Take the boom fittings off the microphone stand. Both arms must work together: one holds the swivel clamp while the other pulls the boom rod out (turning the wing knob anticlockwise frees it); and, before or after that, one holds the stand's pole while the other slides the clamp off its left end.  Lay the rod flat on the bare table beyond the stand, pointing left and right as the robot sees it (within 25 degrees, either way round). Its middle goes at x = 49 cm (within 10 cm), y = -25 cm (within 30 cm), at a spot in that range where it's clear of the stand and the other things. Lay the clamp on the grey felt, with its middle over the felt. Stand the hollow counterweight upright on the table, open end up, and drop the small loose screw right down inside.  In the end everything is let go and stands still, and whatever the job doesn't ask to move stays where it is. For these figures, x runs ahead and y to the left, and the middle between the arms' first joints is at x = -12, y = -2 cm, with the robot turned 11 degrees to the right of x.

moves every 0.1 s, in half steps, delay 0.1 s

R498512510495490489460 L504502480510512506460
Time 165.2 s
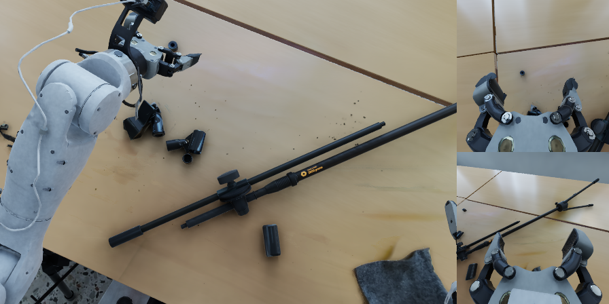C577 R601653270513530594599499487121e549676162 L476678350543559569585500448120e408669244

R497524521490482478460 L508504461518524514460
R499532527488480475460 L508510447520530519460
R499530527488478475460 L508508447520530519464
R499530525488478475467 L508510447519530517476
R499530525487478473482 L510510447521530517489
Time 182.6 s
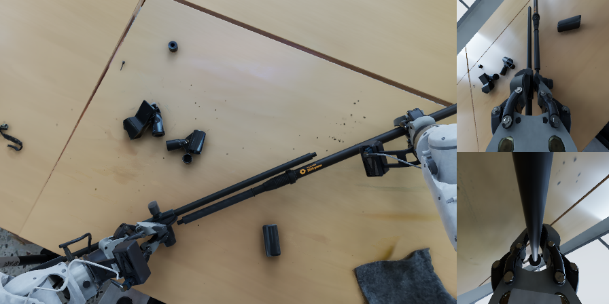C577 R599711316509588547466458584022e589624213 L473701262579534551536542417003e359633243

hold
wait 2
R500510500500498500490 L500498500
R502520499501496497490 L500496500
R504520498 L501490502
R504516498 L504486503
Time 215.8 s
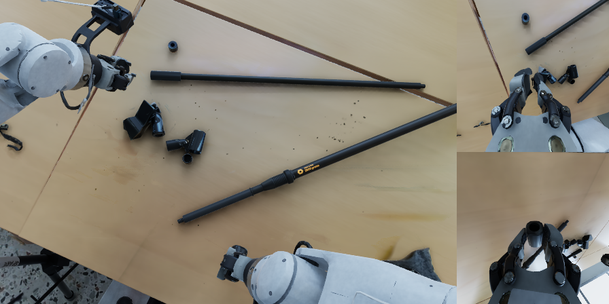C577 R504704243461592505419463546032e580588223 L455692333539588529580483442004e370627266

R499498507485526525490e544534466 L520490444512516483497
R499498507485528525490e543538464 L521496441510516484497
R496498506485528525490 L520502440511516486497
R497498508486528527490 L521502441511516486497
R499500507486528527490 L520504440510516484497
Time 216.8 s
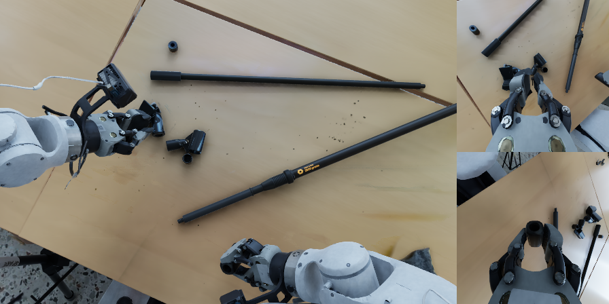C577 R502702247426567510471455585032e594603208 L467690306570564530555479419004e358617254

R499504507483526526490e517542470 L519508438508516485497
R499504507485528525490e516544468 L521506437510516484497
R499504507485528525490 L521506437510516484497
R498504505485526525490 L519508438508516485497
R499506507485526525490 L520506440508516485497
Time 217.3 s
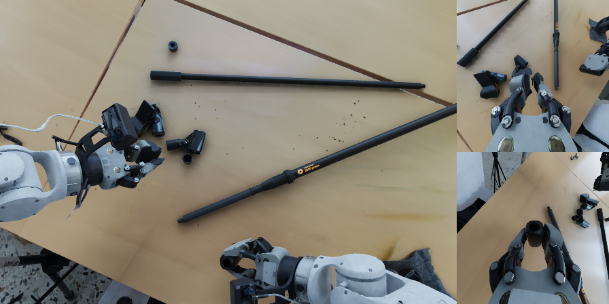C577 R501702249416550521502464593032e598613201 L472690291583550526539481410004e357617251

R498506505484526527490 L522506439508516485497
R498506505484526527490 L523504436508516483497
R498508505485526525490 L522506439508514483497
R498508505485526525490 L520508440508514485497
R498506505483526526490 L520506440508516485497
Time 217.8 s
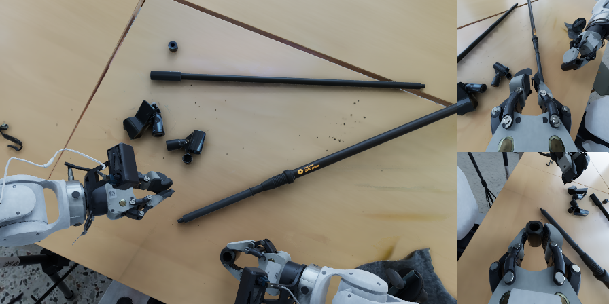C577 R501703251413533536531481593032e598621197 L478690276592535518524486404004e357622250

R498508505483526526490 L520504440510516484497
R498506505485526525490e497542475 L521506441510514484497
R498508505485526525490e496542473 L521506441508514483497
R499506503490516516490 L512504465505508491497
R499518498497504504490 L510506471504508494497
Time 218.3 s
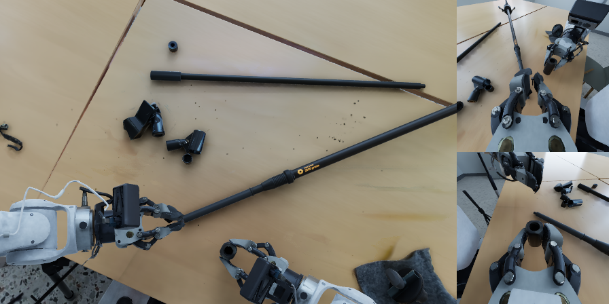C577 R500704252416521550551500586032e597629193 L483691263597522508510492401004e359629248

R501522502 L512502465506510490497
R500524500 L513504463504510489497e506528484
R499514498 L508504479502504495497e502520486
R499508498 L507502486502502495497
R497506499 L508500483504504494497
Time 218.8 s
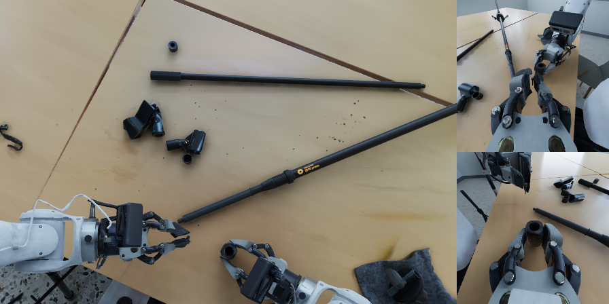C577 R500707252416521550551500586032e596632194 L486691257599515503504496400004e360633246

R498506501 L507500481502504495497
R500504500 L505502482503504496497
R500504500 L506502484503504496497
R499504498 L506502484503504496497
R497506499 L506502484502504495497
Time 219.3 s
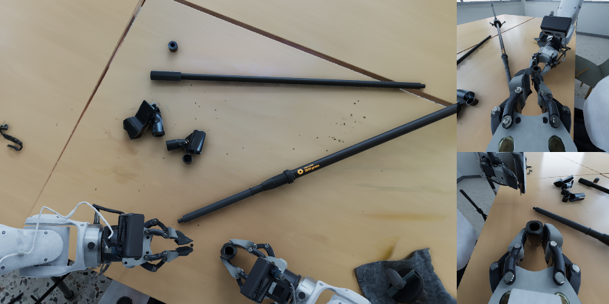C577 R500708252416521550552500586032e596632194 L487691253599511500500499400004e361636245

R498504501 L504500489
L502502495
hold
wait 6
L525504497
L547508497500502500497
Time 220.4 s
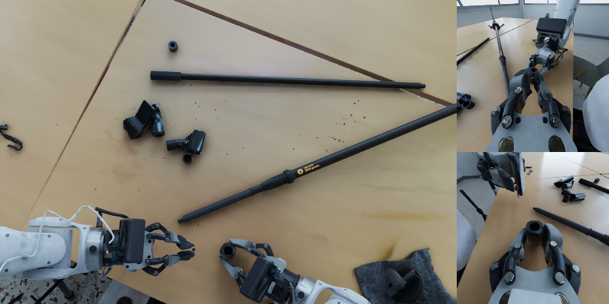C577 R500708252416521550551500586032e596633194 L489692251599510499499499400004e363638245

L539502499
L532502503
L531506501
L531504501
L526502503
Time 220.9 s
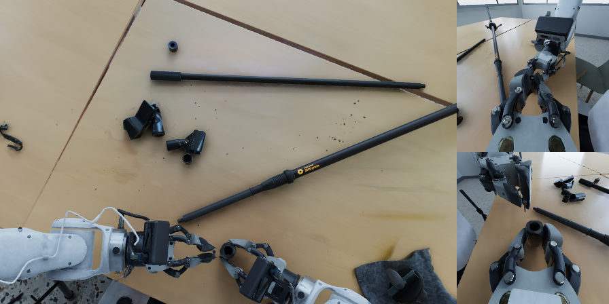C577 R500708252416521550551500586032e596633194 L499693250600510498498499400004e367645244

L519502502
L516502501503500501497
L516502501
L515500504
L513502505
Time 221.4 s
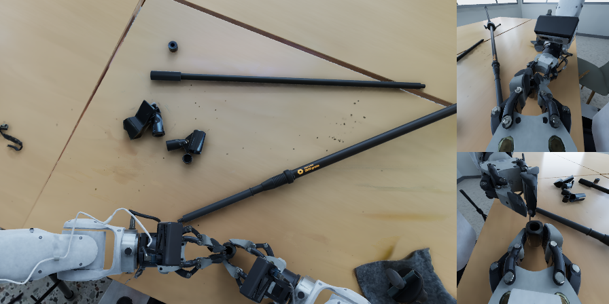C577 R500708252416521550551500586032e596633194 L503694250599510498498500400004e370648244

L511502504
L508500503
L504500503
hold
hold
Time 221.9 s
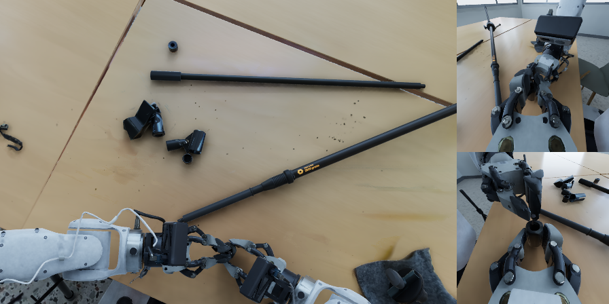C577 R500708252416521550551500586032e596633194 L504694250599510498498500400004e371650244

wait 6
L500500500500500500514
L500500500500500500513
L500500500500500500510
hold
hold
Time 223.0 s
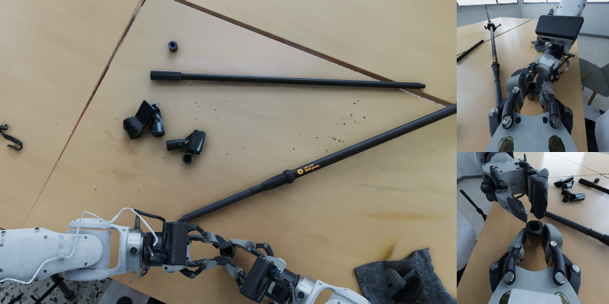C577 R500708252416521550551500586032e596633194 L504694250599510498498500400016e371650244

hold
hold
R501502497498500501521 L496496500500500500524
R501502497498500501521 L494492501500500500524
R503500496500500500517 L476480500500500500515
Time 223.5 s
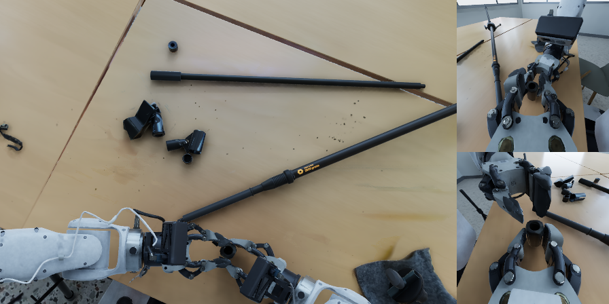C577 R500709252416521550551500586048e596632194 L504694250599510498498500400037e370647245

R503494496 L461472501
R518484487 L448464502
R531474481 L448462502
R524480489 L467474500
R520474491 L478480500
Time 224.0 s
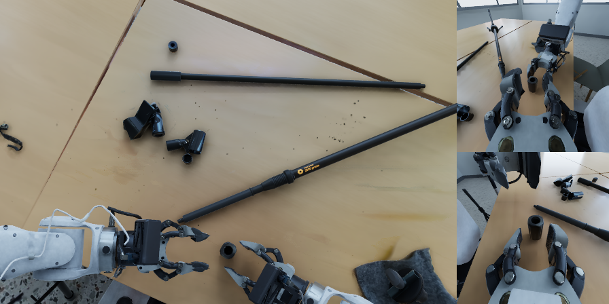C577 R505707249416521551552500586051e598629189 L493686251599511498498501400039e363638245

R521468488 L478480500
R522470490 L478482501
R516474492 L482484500
R508484494 L491490500
R505484497 L496492500
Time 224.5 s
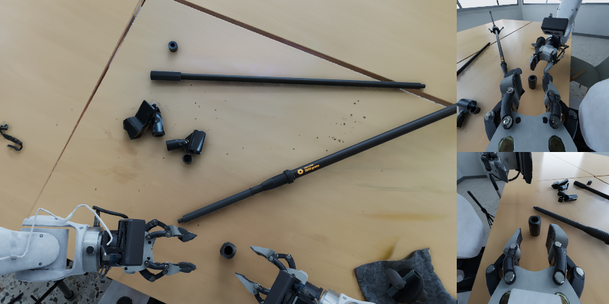C577 R509701247416521551552500586051e601625184 L489683251599511498498501400039e360632246

R503482496 L496492500
R504482498 L494492501
R503482496 L496492500
R505482496e504494476 L496492500
R503482496e504494476 L496492500
